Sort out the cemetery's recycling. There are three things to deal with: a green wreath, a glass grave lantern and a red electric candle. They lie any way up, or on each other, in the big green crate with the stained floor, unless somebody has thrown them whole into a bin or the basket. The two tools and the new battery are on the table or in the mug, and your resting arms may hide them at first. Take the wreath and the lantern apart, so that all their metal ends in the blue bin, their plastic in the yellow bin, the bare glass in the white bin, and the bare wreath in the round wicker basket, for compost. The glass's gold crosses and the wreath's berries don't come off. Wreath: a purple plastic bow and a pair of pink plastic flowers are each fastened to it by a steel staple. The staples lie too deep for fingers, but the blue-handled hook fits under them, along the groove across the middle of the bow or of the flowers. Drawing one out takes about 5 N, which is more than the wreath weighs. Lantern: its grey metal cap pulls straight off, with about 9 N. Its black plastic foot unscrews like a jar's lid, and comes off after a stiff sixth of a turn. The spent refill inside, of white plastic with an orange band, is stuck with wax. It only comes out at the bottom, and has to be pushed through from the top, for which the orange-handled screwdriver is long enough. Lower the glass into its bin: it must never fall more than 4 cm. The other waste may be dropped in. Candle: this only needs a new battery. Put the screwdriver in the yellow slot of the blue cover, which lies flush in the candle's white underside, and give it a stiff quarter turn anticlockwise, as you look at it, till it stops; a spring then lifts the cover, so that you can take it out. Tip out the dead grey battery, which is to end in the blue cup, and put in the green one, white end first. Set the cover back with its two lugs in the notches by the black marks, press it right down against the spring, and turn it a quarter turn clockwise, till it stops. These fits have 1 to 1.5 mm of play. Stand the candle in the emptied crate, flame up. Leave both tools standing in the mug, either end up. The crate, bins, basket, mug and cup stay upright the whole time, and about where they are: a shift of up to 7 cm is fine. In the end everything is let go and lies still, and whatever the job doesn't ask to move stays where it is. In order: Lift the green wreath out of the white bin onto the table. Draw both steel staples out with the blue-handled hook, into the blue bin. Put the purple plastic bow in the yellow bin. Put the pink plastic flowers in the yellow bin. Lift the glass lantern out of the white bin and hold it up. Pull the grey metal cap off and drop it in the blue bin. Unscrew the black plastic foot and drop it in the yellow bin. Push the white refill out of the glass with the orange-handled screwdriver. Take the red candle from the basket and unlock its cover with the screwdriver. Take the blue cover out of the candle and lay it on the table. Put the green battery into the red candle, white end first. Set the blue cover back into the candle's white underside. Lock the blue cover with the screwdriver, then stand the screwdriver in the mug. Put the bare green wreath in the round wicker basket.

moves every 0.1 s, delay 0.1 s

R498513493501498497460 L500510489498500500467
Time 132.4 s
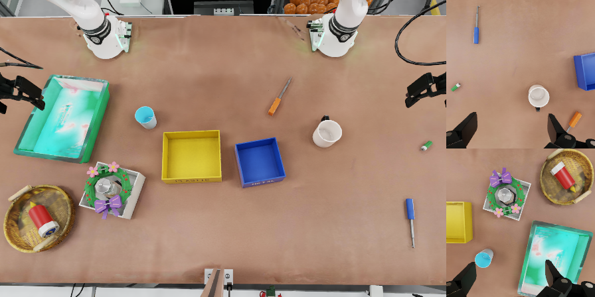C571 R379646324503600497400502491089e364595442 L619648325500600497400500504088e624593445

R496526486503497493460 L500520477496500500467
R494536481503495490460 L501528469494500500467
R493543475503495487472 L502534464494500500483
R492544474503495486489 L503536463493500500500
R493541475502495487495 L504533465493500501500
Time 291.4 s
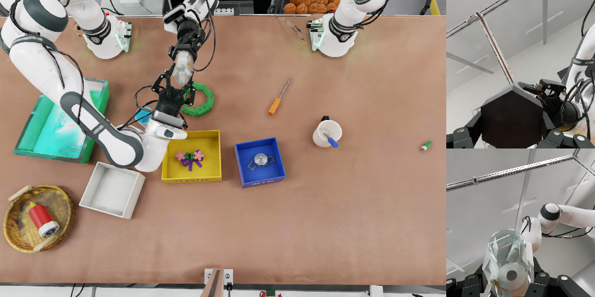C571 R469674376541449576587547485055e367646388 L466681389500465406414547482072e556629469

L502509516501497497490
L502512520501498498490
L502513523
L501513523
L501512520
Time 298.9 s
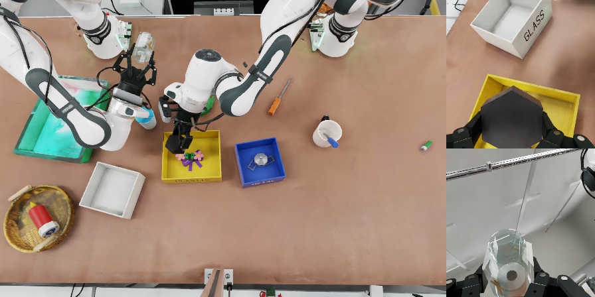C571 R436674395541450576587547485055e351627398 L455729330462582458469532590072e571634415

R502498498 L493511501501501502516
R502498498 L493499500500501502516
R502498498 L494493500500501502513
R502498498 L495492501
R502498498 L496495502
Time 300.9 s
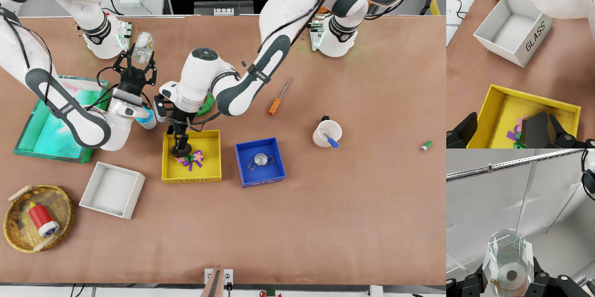C571 R436673395541449576587547485055e351627398 L451723328460581458469531590088e571635415

L508486505
L508486506
L508489506
L508492506
L508495506
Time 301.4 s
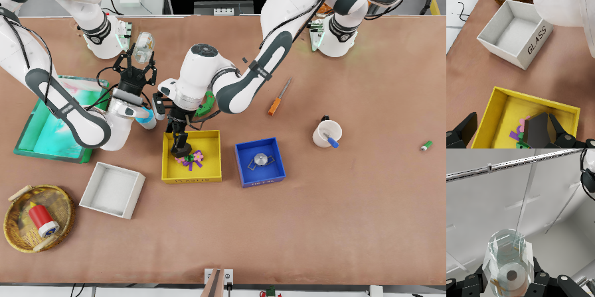C571 R436673395541449576587547485055e351627398 L451719328459581457469531590088e572633415

L508496506
L507497506
L507498505
L506500505
L504501504
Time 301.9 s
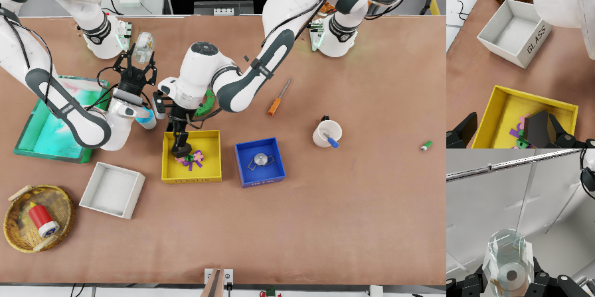C571 R436674395541449576587547485055e351627398 L452718329460582459469531590088e573632415

L503501503
L503501503
L503501503
L503501503
L503501503
L503501502
L503500502
L502500501
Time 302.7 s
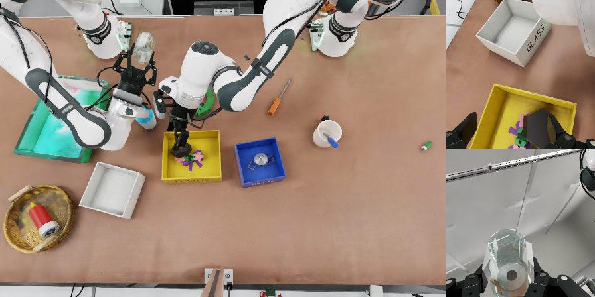C571 R436674395541449576587547485055e351627398 L453718329460582459469530590088e573631416

hold
hold
L507503514502508500467
L514506527503516500467
L521507537504522500467
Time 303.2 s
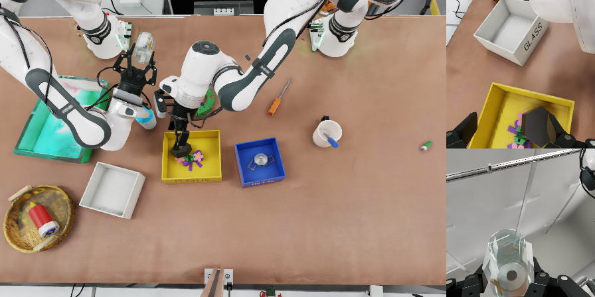C571 R436674395541449576587547485055e351627398 L453719331460583461473530592080e575630415

L526507541504525500484
L530506542505526500500
L530504542505526500500
L531503538504526500500
L532502534504526500500
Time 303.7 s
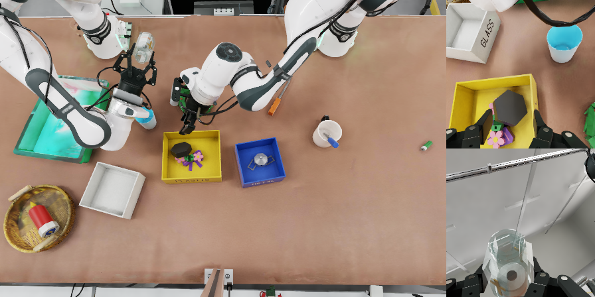C571 R436674395541449576587547485055e351627398 L461721346452586483505523597055e588623410

L534501529504525499500
L535499524505525499500
L536496519505525500500
L536494516505526500500
L534495514506525501500
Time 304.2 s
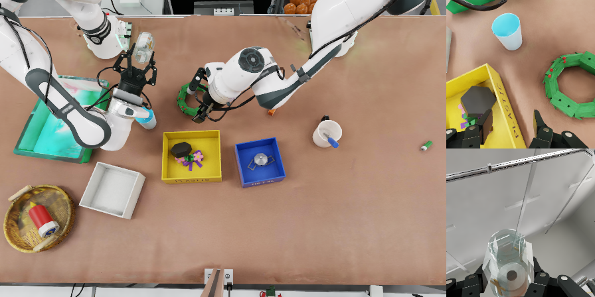C571 R436674395541449576587547485055e351627398 L475722359452588505540516590055e604620405

L532495513507525502500
L529497512507525502500
L528497511508525503500
L527498510508525503500
L526498509508524503500
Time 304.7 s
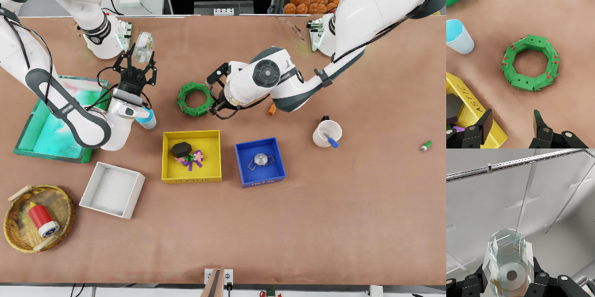C571 R436674395541449576587547485055e351627398 L491721367462588527571509570055e616620402

L525497506508524503500
L525497505508524503500
L525497503508524503500
L525498503508523503500
L525500502508523502500
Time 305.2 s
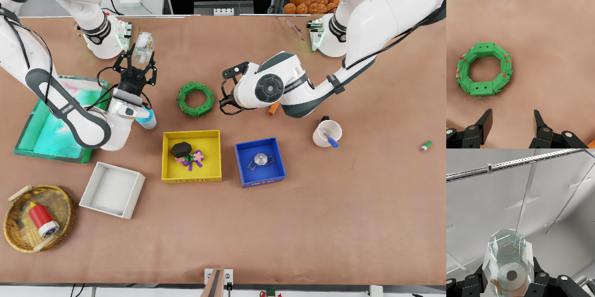C571 R436674395541449576587547485055e351627398 L506721376478586546592502540055e622623399

L526502501507523502500
L528505499507523501500
L530509496506524501500
L532516491505524501500
L533521487505524500500
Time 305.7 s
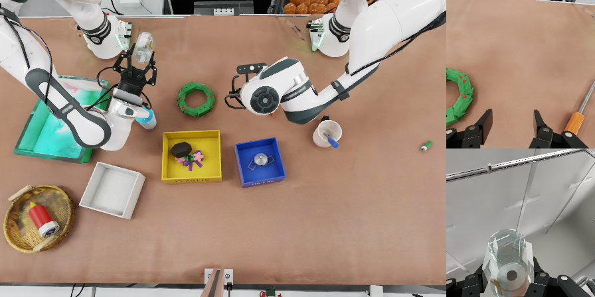C571 R436673395541449576587547485055e351627398 L520721383497581559600499506055e623626397

L533528483504523500500
L533533480504522500500
L523530479503516500500
L523532478502515499500
L525534476502516499500
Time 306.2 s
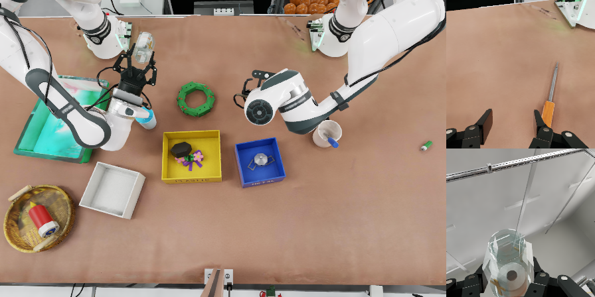C571 R436673395541449576587547485055e351627398 L535728383516576563597500475055e622631393

L524533476501515499500
L523534478501513499500
L520533480500511498500
L518531481500510498500
L513527482499508498500
